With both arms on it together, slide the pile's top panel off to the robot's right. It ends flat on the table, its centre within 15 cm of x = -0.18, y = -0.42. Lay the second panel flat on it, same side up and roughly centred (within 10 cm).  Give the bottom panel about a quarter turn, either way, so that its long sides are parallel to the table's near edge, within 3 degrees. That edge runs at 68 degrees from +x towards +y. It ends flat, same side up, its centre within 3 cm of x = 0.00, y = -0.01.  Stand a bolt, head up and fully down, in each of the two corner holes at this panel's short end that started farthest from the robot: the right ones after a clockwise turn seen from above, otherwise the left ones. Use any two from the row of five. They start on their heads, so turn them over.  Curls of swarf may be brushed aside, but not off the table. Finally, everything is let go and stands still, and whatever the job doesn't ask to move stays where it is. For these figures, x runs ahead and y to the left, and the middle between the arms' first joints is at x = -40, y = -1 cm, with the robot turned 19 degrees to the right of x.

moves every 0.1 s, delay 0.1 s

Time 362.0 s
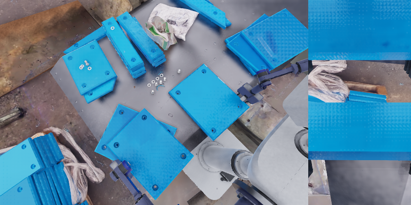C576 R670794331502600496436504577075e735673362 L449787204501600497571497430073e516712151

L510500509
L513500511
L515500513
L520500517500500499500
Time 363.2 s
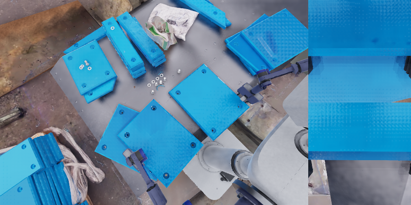C576 R670794331502600496436504577075e735673362 L468786221501600496572497431073e525715159

L522499519
L522500519
L522500519
L520501517
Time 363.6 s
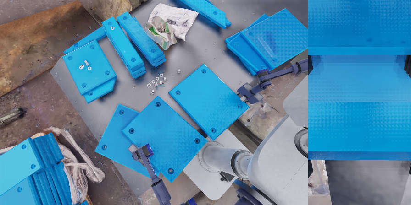C576 R670794331502600496436504577075e735673362 L477786228501600496572497430073e529715162

L519501517501501499500
L517501514
R500500500 L500500500500500500500
L500500500500500500500
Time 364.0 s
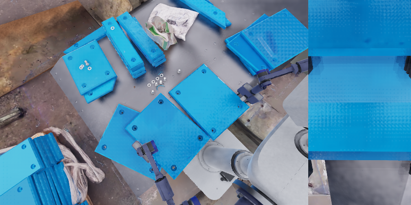C576 R670794331502600496436504577075e735673362 L480786231500600496572497431073e531715165

L510501507
L503500502
hold
hold
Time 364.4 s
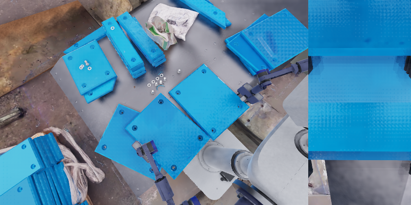C576 R670794331502600496436504577075e735673362 L481786232501600496572497430073e531715164

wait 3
R500500500500500499500 L499500500
R500500500501500499500 L498501499501501499500
L498500499
L498500498
L497501497
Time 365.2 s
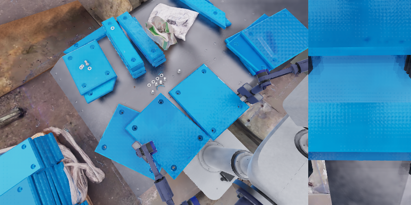C576 R670794331503600497436504577075e735673362 L481786232502600497571497430073e531715164

L498501498
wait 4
L501500501
L503500503
L504499504
L504499504500501500500
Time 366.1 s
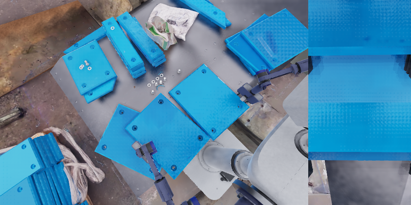C576 R670794331503600497436504577075e735673362 L481787232502600497571497430073e531715164

L504499503
L505499504
L506499505
L506499505
